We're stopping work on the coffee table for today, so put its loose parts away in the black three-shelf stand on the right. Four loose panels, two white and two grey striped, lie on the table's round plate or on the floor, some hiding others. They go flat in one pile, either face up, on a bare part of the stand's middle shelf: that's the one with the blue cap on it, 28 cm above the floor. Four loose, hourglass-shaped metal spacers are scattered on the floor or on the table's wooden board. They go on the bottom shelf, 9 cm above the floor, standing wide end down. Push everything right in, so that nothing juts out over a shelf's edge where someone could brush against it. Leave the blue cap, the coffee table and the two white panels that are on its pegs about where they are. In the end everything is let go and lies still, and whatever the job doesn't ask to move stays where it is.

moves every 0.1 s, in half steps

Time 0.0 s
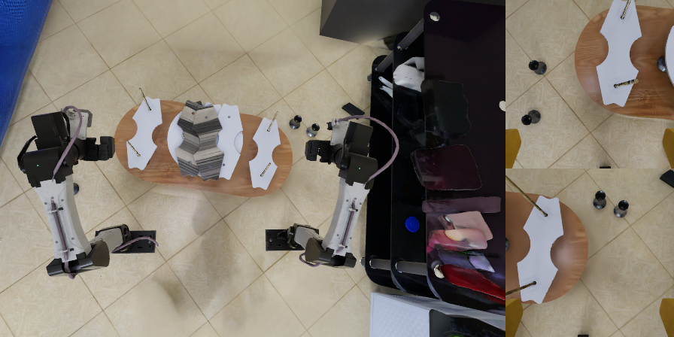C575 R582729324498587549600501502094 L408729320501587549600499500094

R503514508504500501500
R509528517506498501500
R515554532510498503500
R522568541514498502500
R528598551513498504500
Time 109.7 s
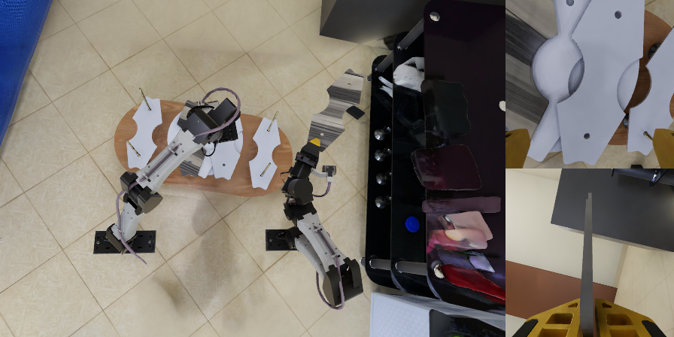C575 R577731331547487587525597501005 L498754339512595529596481519081

R631560487496560515496 L550566513505538521500
R631562481498560514496 L542564510503536522500
R629556473502560516496 L538562513503534520500
R631556469504558516496 L530558512503530518500
R630548465508558515496 L524554511500526516500
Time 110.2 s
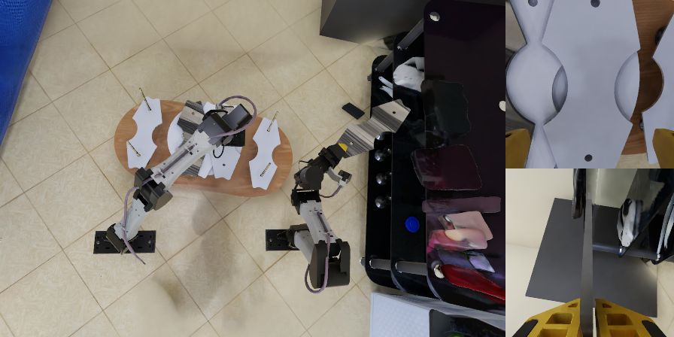C575 R606740329583493556514599492005 L505765341508595529600492498081

R630550461510558513496 L513558506496518515500
R627552459512558512496 L505568505490512514500
R625556457512560510496 L505566503490508512500
R623560456512560510496 L503564504490506512500
R611566459510556511496 L504564501487506510500
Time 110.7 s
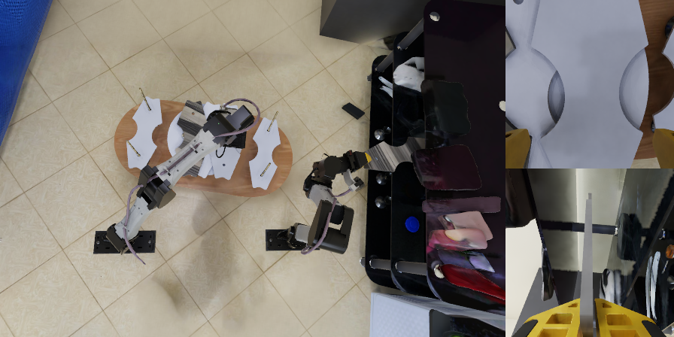C575 R632752322598497517505600492005 L506771342505596527600497493081

R601570459511552508496 L504564499487506510500
R578566468511544506496 L503522504496502503500
R563566475509538505496 L503476510505498495500
R538552486508528503496 L503472508507498495500
R523544493507520503496 L505474507507498495500
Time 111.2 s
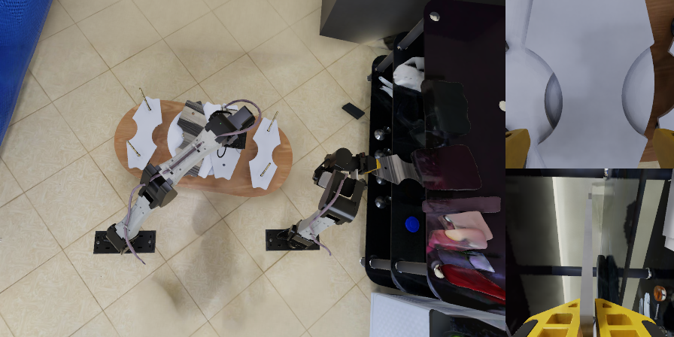C575 R646764320600500492500600496005 L506773342503597526600499493081

R511528490505512503496 L503478506506498497500
R506514489504508501496 L503478506506498497500
R504508487502506502496 L503478506505498495500
R504508489 L501482504
R504510489 L501482504
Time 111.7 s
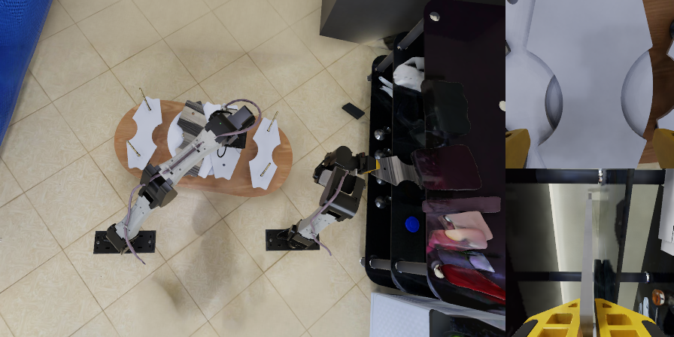C575 R647766320599500489499600498005 L506773343504596527600498493081

R505508491 L500482502
R505508491 L500484502
R505508491 L500484502
R505508491 L500484502
R505508491 L500484500
R505508491 L500484500
R505506491 L500484502
R505508491 L500484502
R505508491 L500484502
R505506491 L500484502
R508530487494500503496 L501512508500498500500
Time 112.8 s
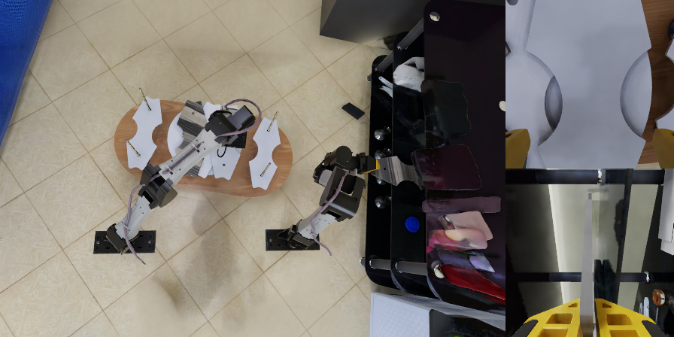C575 R647766320599501489499600498005 L506773343504596527600498493081

R514552482488498504496 L504538514496498503500
R536552485492498503496 L504560514497498505500
R553542488494496503496 L500582514493498505500
R559526491496496503496 L493590507491498509500
R559514500498494500496 L490578503491498509500
